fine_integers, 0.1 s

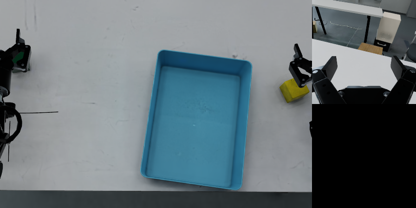R 519 -333 176, 96 16 -24, 20 -97 13, 88. L 555 406 181, 99 5 -15, -2 98 21, 88. Camera 144 42 1056, 25 0 -97, -1 -100 0
51874,-33284,17587,-24257,-3664,-19285,8820,55513,40632,18081,1372,17173,1986,8820

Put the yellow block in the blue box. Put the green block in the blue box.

50726,-33260,16494,-25565,-4138,-17336,8820,54945,40582,16610,967,18377,1771,8820
